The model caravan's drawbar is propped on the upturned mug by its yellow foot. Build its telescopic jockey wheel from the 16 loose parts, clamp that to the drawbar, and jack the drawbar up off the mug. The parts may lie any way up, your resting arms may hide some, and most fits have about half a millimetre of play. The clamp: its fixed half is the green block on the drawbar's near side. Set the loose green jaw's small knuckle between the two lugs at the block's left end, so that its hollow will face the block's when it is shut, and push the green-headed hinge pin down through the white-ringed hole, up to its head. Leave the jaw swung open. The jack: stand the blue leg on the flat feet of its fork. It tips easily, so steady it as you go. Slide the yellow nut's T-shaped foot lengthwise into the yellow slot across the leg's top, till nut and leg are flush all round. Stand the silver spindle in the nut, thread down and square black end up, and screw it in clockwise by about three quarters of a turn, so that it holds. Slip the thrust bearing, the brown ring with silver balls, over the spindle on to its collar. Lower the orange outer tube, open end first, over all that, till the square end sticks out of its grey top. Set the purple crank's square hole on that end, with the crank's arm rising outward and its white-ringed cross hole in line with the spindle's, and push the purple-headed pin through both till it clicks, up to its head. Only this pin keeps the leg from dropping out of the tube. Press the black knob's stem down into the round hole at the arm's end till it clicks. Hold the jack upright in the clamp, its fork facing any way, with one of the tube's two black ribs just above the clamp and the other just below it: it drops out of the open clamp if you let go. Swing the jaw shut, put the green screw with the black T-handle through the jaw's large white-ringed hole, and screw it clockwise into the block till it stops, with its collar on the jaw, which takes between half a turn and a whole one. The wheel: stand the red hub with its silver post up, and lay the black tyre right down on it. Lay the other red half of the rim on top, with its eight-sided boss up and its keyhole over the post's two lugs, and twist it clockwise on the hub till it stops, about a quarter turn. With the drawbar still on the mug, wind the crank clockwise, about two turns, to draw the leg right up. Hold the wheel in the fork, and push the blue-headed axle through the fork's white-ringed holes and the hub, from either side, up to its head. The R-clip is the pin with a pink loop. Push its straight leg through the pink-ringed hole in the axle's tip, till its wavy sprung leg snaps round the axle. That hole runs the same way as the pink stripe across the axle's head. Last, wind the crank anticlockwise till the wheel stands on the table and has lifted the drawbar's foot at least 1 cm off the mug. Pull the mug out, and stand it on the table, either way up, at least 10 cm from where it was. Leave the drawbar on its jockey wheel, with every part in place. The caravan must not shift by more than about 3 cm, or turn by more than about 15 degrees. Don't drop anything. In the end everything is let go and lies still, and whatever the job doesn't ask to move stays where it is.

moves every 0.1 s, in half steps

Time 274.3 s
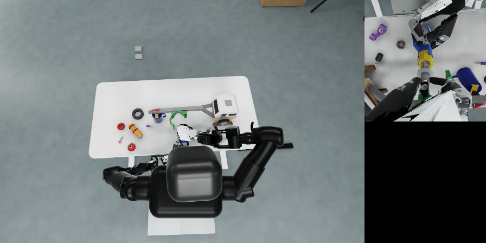C570 R508751324498597526400497504015e589669300 L506783324525524594596502474032e409745266

R499502497501534498490
R499502497501534498490
R501502498503534499490
R499502497502518501490
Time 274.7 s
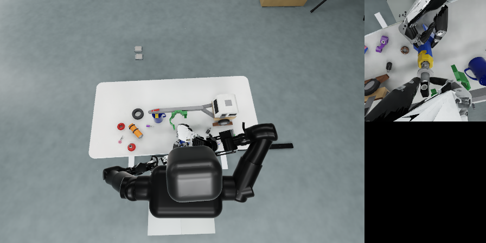C570 R508751323505596526404497528015e583670303 L506783324525524594596502473032e409745266

hold
hold
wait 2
R500500500500500500526
R500500500500500500526
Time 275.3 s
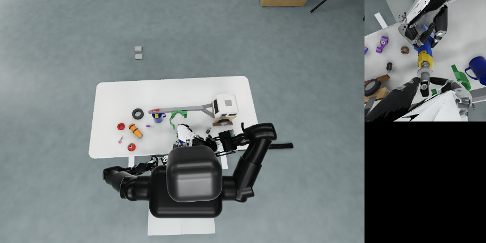C570 R507751323505596526404497529015e583671304 L506783324525524594596502474032e409745266

R500500500500500500517
R500500500500500500505
hold
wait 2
R502500501501484498500
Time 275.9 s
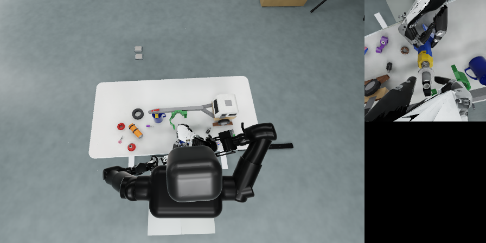C570 R507751323505596526404497529030e583671304 L506783324525524594596502474032e409745266

R502500501501470498500
R506498506500468500500
R505496508500466500500
R504496509500466500500
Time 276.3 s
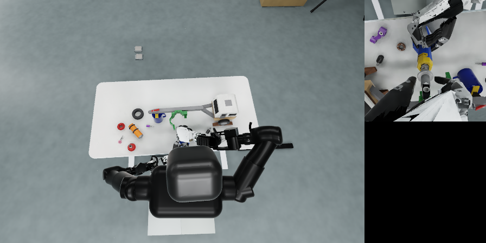C570 R507751322498596526400498499030e589670301 L506783324525524594596502474032e409745266

R504496509500468500500
R505498508500468500500
R503498507502466501500
R503500507500466500500
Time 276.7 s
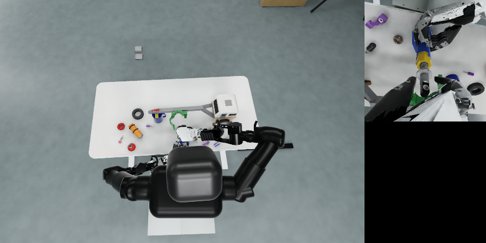C570 R507751323491596526403498476030e591670299 L506783324525524594596502474032e409745266

R503502507500466500500
R503502507501466498500
R502502504501464498500
R500500504500464500500e489514514
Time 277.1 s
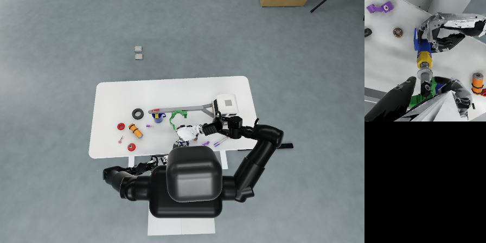C570 R507750325485596522414498449030e590672301 L506783324525524594596502474032e409745266

R500502504500464500500
R501504503501464498500
R501502503501464498500
R498502503500480500467
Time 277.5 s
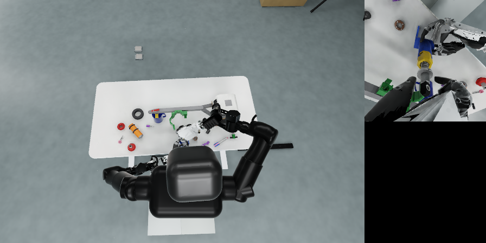C570 R507750326480596518429499429022e587674304 L506783324525524594596502474032e409745266

R498502503500496500467
R498502499500500500491
R500502500500500500490
R500500500500500500490
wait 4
R500502500498516499490
R500502500498532499490
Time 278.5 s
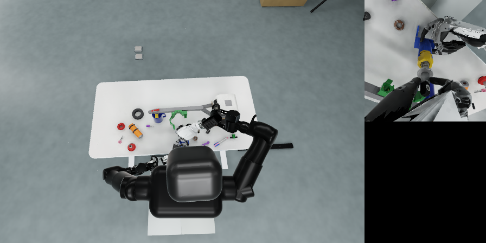C570 R507751326481596519425499434014e587674304 L505783324525524594596502474032e409745266

R501500498500536500490
R501500498500536500490
R503500499499536502490
R503500499500536500490
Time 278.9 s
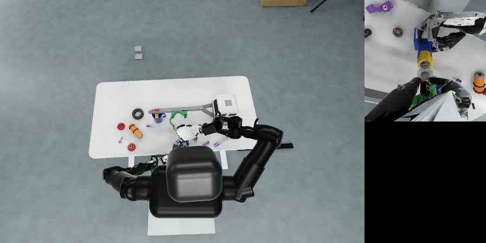C570 R507751325486596523412498453014e590672301 L505783324525524594597502474032e409745266

R503502499500538500490e505486489
R501502498500538500490
R501500498500536500490
R501500498500536500490
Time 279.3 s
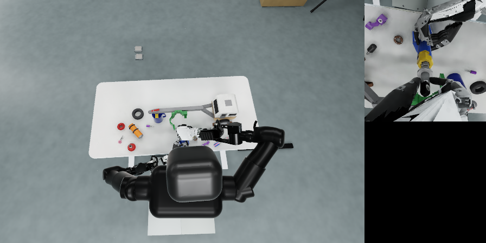C570 R507751324493596526401497484014e591670300 L505783324525524594596502474032e409745266

R502502497501536498490
R502502497501534498490
R501502498501534498490
R501502498500534500490
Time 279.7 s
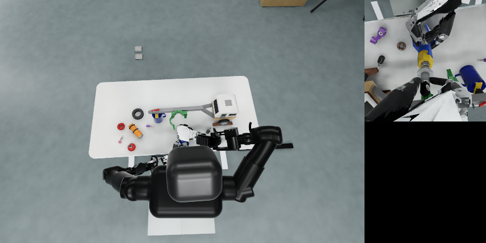C570 R507751323500596526401497510014e588670301 L506783324525524594596502473032e409745266

R501504498501534498490
R501504498501536498490
R501504498501520498490e483516515
Re498512506
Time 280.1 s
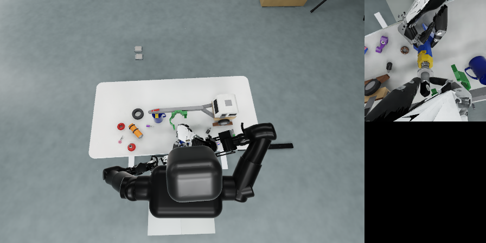C570 R507751323505596527404497529014e583672304 L506783324525524594596502473032e409745266

hold
hold
hold
R500500500500500500526
R500500500500500500526
